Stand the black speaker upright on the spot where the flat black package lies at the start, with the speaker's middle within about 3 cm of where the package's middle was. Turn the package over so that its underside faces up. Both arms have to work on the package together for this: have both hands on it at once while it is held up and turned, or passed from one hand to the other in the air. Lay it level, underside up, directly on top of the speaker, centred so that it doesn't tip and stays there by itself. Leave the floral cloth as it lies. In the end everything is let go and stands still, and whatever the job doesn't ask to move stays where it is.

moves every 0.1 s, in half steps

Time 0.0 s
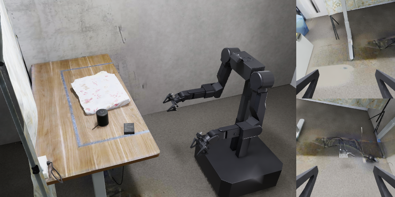C534 R537857742417554485471482594099e647833783 L580857610423553465469517594099e694833641

R499492496501498496500 L499494504501504498500 B500500502
R496480492502498494500 L495488509501508496500
R492448479504494489500 L487464515497516495500
R485418466505490483500 L483446520496524492500
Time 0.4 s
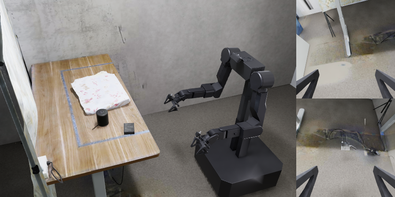C534 R540859742425565486469483593099e646833783 L580857613424558471476517596099e694833639

R475384452507484485500 L471420525496530492500
R477376453508482481500 L466408527495532490500
R478378457510484480500 L464406529494534492500
R480382456511484478500 L465410531496536492500
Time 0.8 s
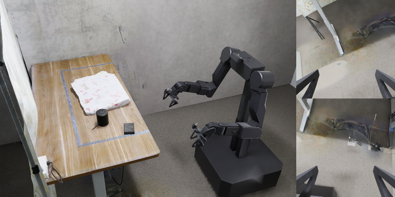C534 R538840733442580483455486588099e630829779 L576845621426567490502517599099e688829629

R482386450509484478500 L470416528497534489500
R482388450509484478500 L471416527495534488500
R484396449508484473500 L468416528495534490500
R485408495534482471500e295194633 L470420528497534491500
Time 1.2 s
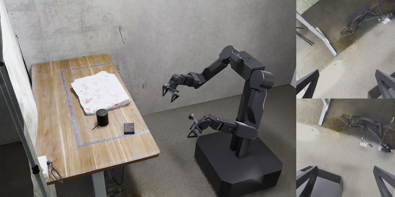C534 R538817716464590475439498579099e600803786 L572829629435575511533515593099e675821619

R483404501534486467500e337198560 L473428527497532489500
R483400488530488465500e381226498 L471434525497532484500
R467406485521490481500e431308472 L471436526497532482500e427420439
R450418486508494500500 L468436521497530484500e428406436
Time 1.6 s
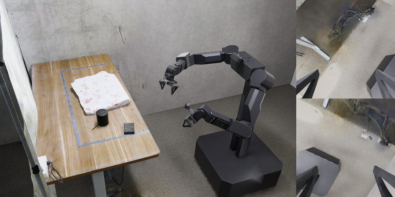C534 R536797711483597484429499571099e578760789 L567814639449581528558509581099e661809611

R464464476489494503500 L476442511491532482500
R464470461479492512500 L473444521497532482500
R462460461473492519500e497470501 L470446530497532482500e429376453
R457456463469494524500e498468506 L471448518490532484500e434364456
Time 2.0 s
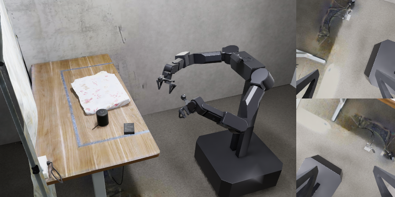C534 R531792703479592468425505566099e577757788 L564804647466586539577501564099e648791602

R451452476476496528500 L469454511488530490500
R451460483474496523500 L468464523492530491500
R449464482472496523500 L467470538496532492500e433406519
R448464484472498523500 L462466549493536496500e427404534
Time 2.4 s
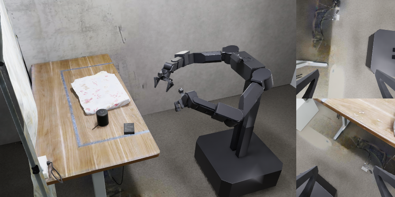C534 R524783694465579449419502559099e577755788 L560795651481589542590500543099e636770600

R454472486475498519500 L465464539492532498500
R459476483478498518500 L466470535494526498500
R469484492484500512500 L475486526497516497500
R478490495490500505500 L479490512497508497500e472444523
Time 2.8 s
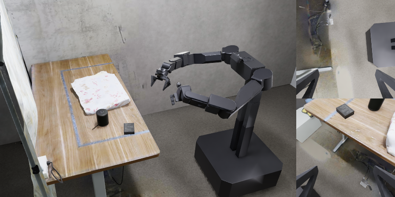C534 R517778691458565437417500556099e577757788 L555789659490590542597500522099e626757608

R487494496 L488492505e486462510
R490496499 L491496495494498500500
R494498498 L495498503
R494496498 L496498505
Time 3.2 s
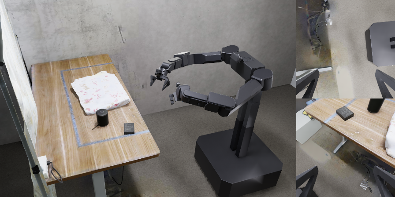C534 R516777691457563436417501556099e577757788 L554788659492591541598500521099e624753609

R496500499 L496498505
L496498505
L496498505
L496498505
L497498503
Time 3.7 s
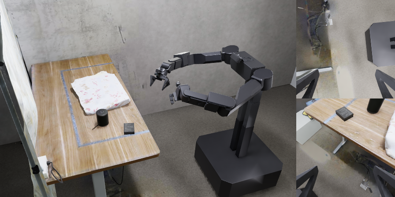C534 R515777691457563436417501556099e577757788 L554788660492591541598500520099e624753609

hold
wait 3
B504503499
B509505498
B513508497
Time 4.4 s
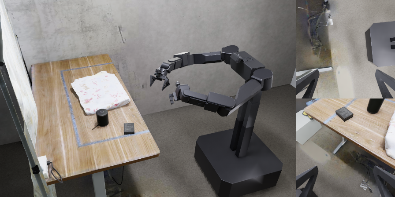C534 R515777691457563436417501556099e577757787 L553788659492591541598500521099e623753609

B516510497
B517511496
B517511496
B517511496
